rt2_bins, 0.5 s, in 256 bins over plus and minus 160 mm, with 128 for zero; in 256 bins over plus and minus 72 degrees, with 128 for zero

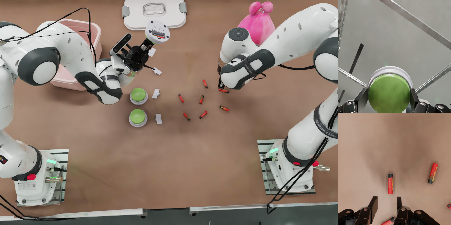R 335 -284 57, -1 0 -100, -93 37 1, 31. L 341 6 415, 0 -50 87, -84 47 27, 67. Camera -272 -23 1195, 39 -1 -92, -5 -100 -1

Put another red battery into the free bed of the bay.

0 128 128 128 128 128 128 161 128 128 128 128 128 128 172
